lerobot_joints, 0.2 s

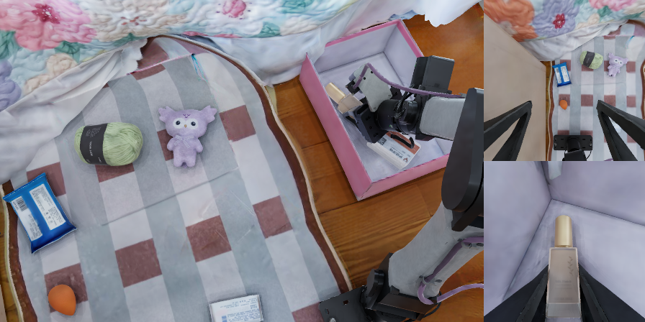R joints -33 107 46 -4 -32 -47, 353 -349 13, 59 25 -77, 37 -93 -2, 31. L joints 14 74 90 -79 6 11, 271 280 318, 47 1 -88, 2 -100 0, 90. Camera 56 -3 801, 32 -11 -94, -33 -94 0
{"right_j1.pos": -32.5, "right_j2.pos": 107.3, "right_j3.pos": 46.2, "right_j4.pos": -3.8, "right_j5.pos": -31.8, "right_j6.pos": -46.6, "right_grip.pos": 34, "left_j1.pos": 13.6, "left_j2.pos": 73.8, "left_j3.pos": 90.5, "left_j4.pos": -79.1, "left_j5.pos": 5.9, "left_j6.pos": 11.2, "left_grip.pos": 100}

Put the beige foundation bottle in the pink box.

{"right_j1.pos": -32.6, "right_j2.pos": 108.3, "right_j3.pos": 45.6, "right_j4.pos": -0.3, "right_j5.pos": -33.4, "right_j6.pos": -46.2, "right_grip.pos": 17, "left_j1.pos": 13.6, "left_j2.pos": 73.8, "left_j3.pos": 90.5, "left_j4.pos": -79.1, "left_j5.pos": 5.9, "left_j6.pos": 11.2, "left_grip.pos": 100}
